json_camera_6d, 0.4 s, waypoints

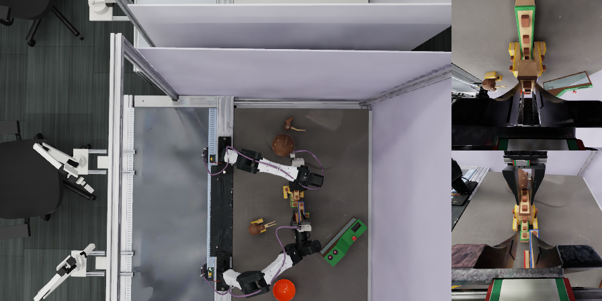R 355 303 1865, -5 -96 28, 100 -6 -3, 31. L 348 191 1867, 5 26 96, 100 -6 -3, 31. Camera 2009, -3 -2 -100
{"right": {"position": [0.355, 0.303, 1.865], "rotation": [-0.049, -0.281, -0.959, 0.998, -0.059, -0.033], "gripper": 0.031}, "left": {"position": [0.348, 0.191, 1.867], "rotation": [-0.050, -0.964, 0.262, 0.998, -0.060, -0.032], "gripper": 0.031}}

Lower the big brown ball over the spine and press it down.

{"right": {"position": [0.353, 0.297, 1.866], "rotation": [-0.049, -0.280, -0.959, 0.998, -0.062, -0.032], "gripper": 0.031}, "left": {"position": [0.348, 0.192, 1.867], "rotation": [-0.050, -0.964, 0.262, 0.998, -0.060, -0.032], "gripper": 0.000}}
